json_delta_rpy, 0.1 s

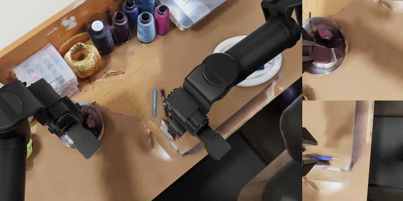R 232 35 74, 1 -1 -100, -7 100 -1, 22. L 408 261 127, 0 0 -100, -9 100 0, 18. Camera 152 205 965, 21 -17 -96, -63 -78 0

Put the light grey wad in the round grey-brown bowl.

{"right": {"position": {"x": -0.6, "y": 1.1, "z": -0.4}, "rotation": {"roll": 0.0, "pitch": 0.1, "yaw": -0.2}, "grip": 0.20}, "left": {"position": {"x": 0.7, "y": 1.2, "z": 0.1}, "grip": 0.00}}
